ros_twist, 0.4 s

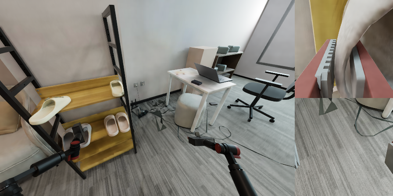R 597 -384 546, 71 1 -71, 0 -100 -2, 70. L 709 575 561, 79 44 -42, -37 -20 -91, 10. Base. Camera 102 -3 1270, 83 -1 -55, -2 -100 -1

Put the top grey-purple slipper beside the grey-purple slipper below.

right_twist: {linear: {x: 0.000, y: 0.000, z: 0.000}, angular: {x: 0.00, y: 0.00, z: 0.00}}
right_gripper: {position: 0.070}
left_twist: {linear: {x: 0.005, y: 0.002, z: -0.012}, angular: {x: 0.00, y: 0.00, z: 0.00}}
left_gripper: {position: 0.048}
cmd_vel: {linear: {x: 0.000, y: 0.000}, angular: {z: 0.000}}
